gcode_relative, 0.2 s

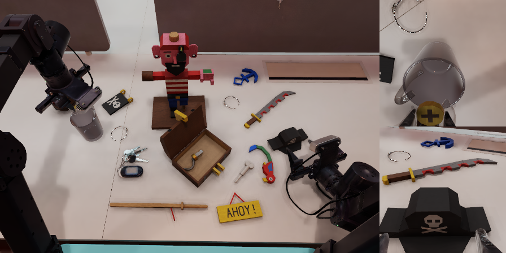R 328 -328 42, 90 34 -27, 36 -93 1, 73. L 394 312 150, 1 0 -100, -87 50 -1, 23. Camera -21 -14 690, 54 2 -84, 2 -100 -1

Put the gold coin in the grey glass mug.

T1 G91 G1 X0.0 Y0.0 Z0.0 A0.0 B0.0 C0.0 S73.9
T2 G91 G1 X0.0 Y0.0 Z0.0 A0.0 B0.0 C0.0 S0.0
